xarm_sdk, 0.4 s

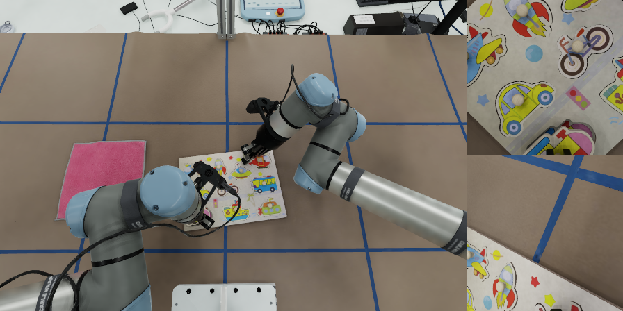R 463 -66 19, -22 47 -85, 37 -77 -52, 0. L 302 79 35, 0 0 -100, -61 -80 0, 12. Camera 228 -19 692, 35 -1 -94, -1 -100 1
right.set_servo_cartesian([462.5, -66.0, 19.5, -148.5, -0.1, 25.3])
right.set_gripper_position(0)
left.set_servo_cartesian([302.1, 78.7, 35.2, -179.9, 0.0, -37.3])
left.set_gripper_position(118)

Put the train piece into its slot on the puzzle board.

right.set_servo_cartesian([462.5, -66.1, 19.5, -148.6, 0.0, 25.3])
left.set_servo_cartesian([301.8, 76.2, 29.5, -179.9, 0.0, -37.7])
left.set_gripper_position(2)
